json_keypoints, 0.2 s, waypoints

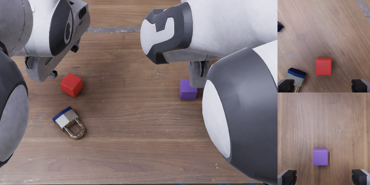R 550 -161 128, 0 0 -100, 100 0 0, 77. L 561 148 129, -1 1 -100, 86 -50 -1, 77. Camera 11 -22 879, 52 -1 -85, -2 -100 0
{"right": {"points": [550.2, -160.0, 247.5, 501.2, -160.5, 127.8, 598.1, -160.6, 127.3]}, "left": {"points": [562.3, 147.5, 249.3, 602.9, 124.0, 128.8, 519.5, 172.7, 129.9]}}

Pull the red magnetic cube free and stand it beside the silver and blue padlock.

{"done": true}
